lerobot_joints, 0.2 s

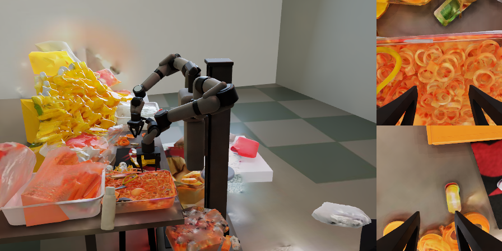R joints -94 72 -103 -116 -23 -26 -55, 334 -216 56, 0 0 -100, 43 90 0, 38. L joints -101 102 -107 -130 0 20 -67, 274 320 97, 0 -1 -100, -100 -4 0, 56. Torso joints 443. Base. Camera 280 1784 833, -12 -93 -34, -99 12 0
{"right_j1.pos": -93.8, "right_j2.pos": 72.4, "right_j3.pos": -103.4, "right_j4.pos": -115.7, "right_j5.pos": -22.5, "right_j6.pos": -25.8, "right_j7.pos": -54.8, "right_grip.pos": 42, "left_j1.pos": -101.3, "left_j2.pos": 101.6, "left_j3.pos": -107.2, "left_j4.pos": -129.7, "left_j5.pos": -0.2, "left_j6.pos": 19.9, "left_j7.pos": -66.7, "left_grip.pos": 62, "t1.pos": 443.3, "forward.pos": 0.0, "left.pos": 0.0, "turn_left.pos": 0.0}

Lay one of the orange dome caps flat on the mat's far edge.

{"right_j1.pos": -90.6, "right_j2.pos": 70.3, "right_j3.pos": -99.0, "right_j4.pos": -115.5, "right_j5.pos": -24.8, "right_j6.pos": -28.6, "right_j7.pos": -54.7, "right_grip.pos": 37, "left_j1.pos": -99.7, "left_j2.pos": 99.8, "left_j3.pos": -104.9, "left_j4.pos": -126.0, "left_j5.pos": 4.7, "left_j6.pos": 25.2, "left_j7.pos": -65.2, "left_grip.pos": 68, "t1.pos": 443.3, "forward.pos": -0.2, "left.pos": 0.0, "turn_left.pos": 0.0}
